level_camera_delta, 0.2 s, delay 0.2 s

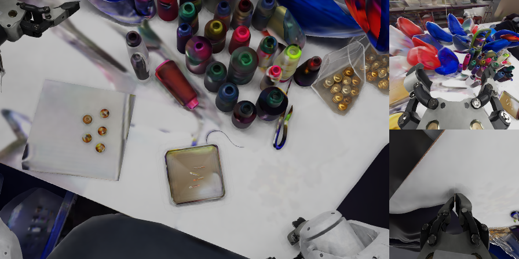R 221 1014 -46, 0 100 0, -54 0 84, 2. L -231 704 364, 58 25 77, 81 -3 -59, 120. Camera 1025, 0 98 18, 100 0 0

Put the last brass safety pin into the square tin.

R501492497499500500498
